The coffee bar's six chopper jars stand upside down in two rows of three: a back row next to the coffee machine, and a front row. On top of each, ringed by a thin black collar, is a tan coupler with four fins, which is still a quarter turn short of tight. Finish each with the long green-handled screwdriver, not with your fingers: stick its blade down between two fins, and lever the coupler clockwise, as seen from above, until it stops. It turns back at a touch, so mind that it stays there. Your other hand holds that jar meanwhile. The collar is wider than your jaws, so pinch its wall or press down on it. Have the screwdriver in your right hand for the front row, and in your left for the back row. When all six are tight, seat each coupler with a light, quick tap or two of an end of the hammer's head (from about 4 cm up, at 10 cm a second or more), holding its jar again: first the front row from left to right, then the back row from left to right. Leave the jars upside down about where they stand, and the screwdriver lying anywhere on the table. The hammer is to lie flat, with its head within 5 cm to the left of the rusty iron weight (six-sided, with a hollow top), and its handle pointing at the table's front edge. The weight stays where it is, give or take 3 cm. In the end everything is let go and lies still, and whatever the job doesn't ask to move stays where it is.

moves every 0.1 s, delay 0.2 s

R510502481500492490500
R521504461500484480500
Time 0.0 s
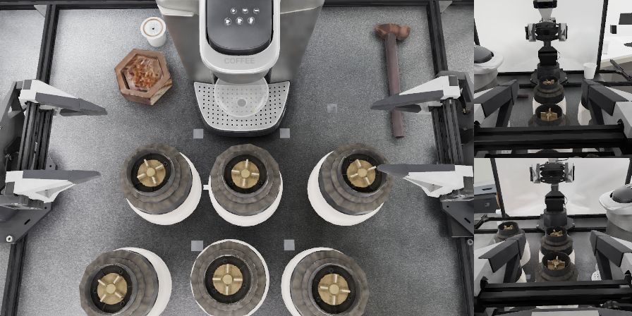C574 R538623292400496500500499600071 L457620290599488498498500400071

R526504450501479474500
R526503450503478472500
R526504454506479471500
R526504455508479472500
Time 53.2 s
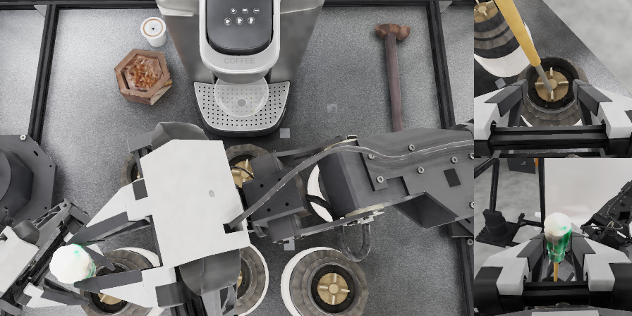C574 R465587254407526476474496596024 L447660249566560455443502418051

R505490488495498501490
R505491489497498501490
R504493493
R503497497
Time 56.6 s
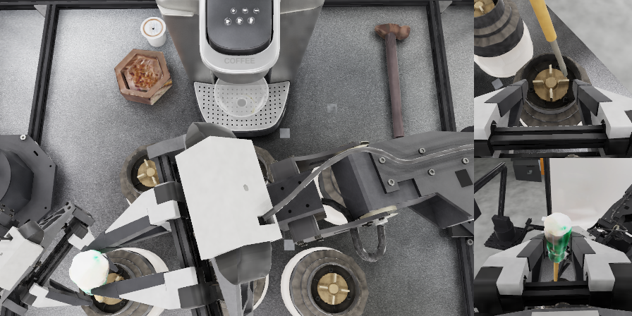C574 R467588253406521473473500596024 L447663249568558454443501418051

R490512506500502498490 L497508502
R491511505 L496508502
R492510503 L496508502
R493511503 L496508502
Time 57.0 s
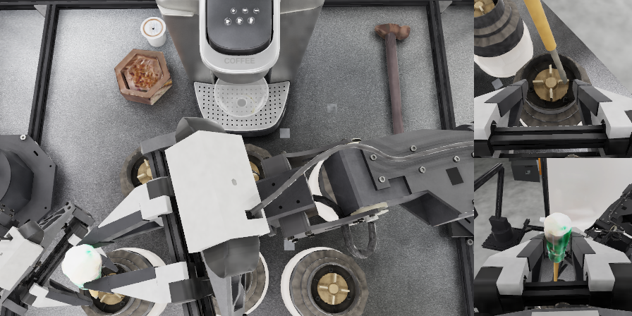C574 R466588254406521474474501596024 L447663249568558454443501418051

R493510503 L496508502
R493511503 L496508502
R494509502 L496508502
R497505502 L496507502
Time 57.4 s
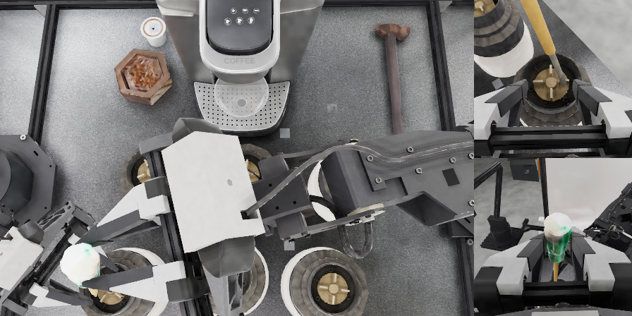C574 R465590254406522475474501597024 L447664249568558454443501418051

L497507502
L497507502
L496508502
L496508502
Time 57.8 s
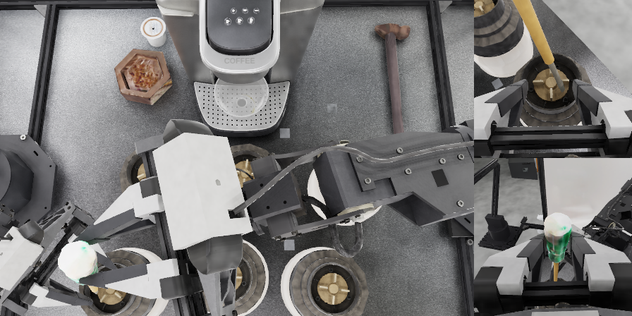C574 R464591254406523475475501597024 L447664249568558454443501418051

R501494500 L496508503
R503488500 L497507502
R505484501 L497507502
R506482501 L496508502
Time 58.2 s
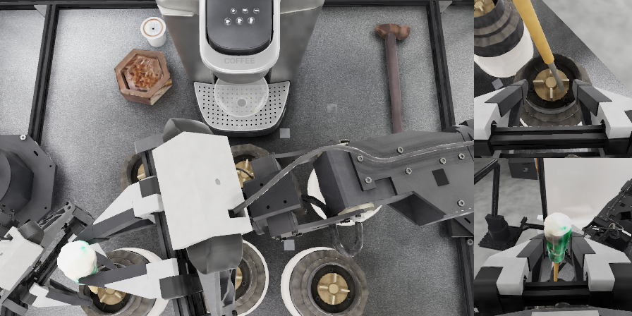C574 R464589255406523475475501597024 L447664249568558454443501418051

R507487498 L497508502
R508491495500499500490 L496508502
R509494493 L496508502
R511493491500497501490 L496508502
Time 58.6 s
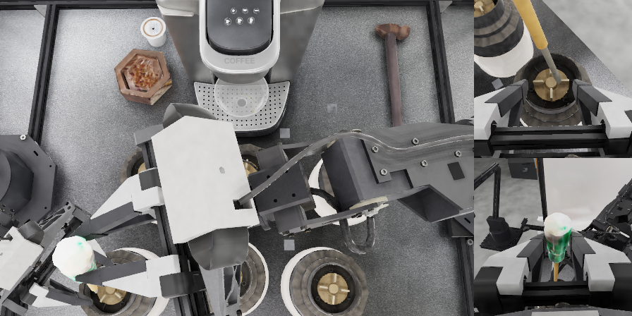C574 R465586255406524476475501597024 L447664249568558454443501418051

R512492490500497501490 L496508502
R512494490 L496508502
R511494493 L496508502
R509496495 L496508502
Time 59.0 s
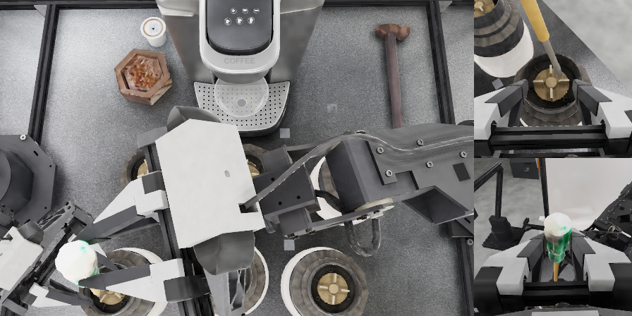C574 R466585254406523474474501597024 L447664249568558454443502418051

R508496496 L496508502
R508495496 L496507502
R507497496 L497507502
R507497496 L497507502
R506498496 L497507502
